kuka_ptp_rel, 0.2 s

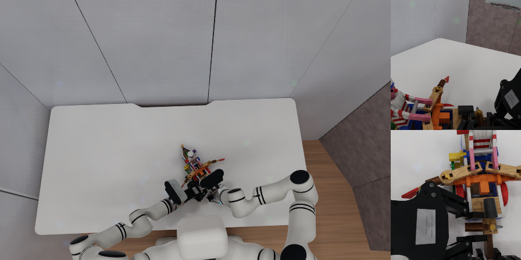R joints 57 96 14 102 35 -61 -104, 257 -63 38, 23 15 -96, 53 -85 -1, 18. L joints -12 -101 -28 -84 -32 -2 -177, 281 -24 72, 45 -74 -50, -84 -54 4, 21. Camera 68 22 1350, 34 -1 -94, -3 -100 0

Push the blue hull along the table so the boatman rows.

R: PTP_REL {A1 0.47, A2 -0.99, A3 0.42, A4 2.18, A5 0.48, A6 -1.21, A7 0.66}
R: GRIP(19.0)
L: PTP_REL {A1 1.06, A2 1.57, A3 0.05, A4 -2.14, A5 0.12, A6 0.27, A7 0.06}
L: GRIP(20.7)
